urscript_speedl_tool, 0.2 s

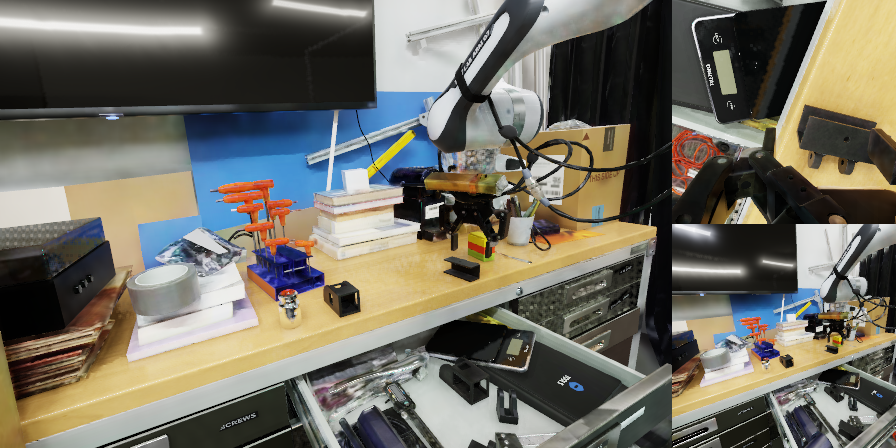R 276 239 674, -1 100 2, -71 -3 70, 67. Camera 652, -2 23 97, 100 7 0

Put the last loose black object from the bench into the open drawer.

speedl(in_tool([-0.046, 0.021, 0.001, 0.02, -0.01, 0.23]), a=5)
rq_move(54)
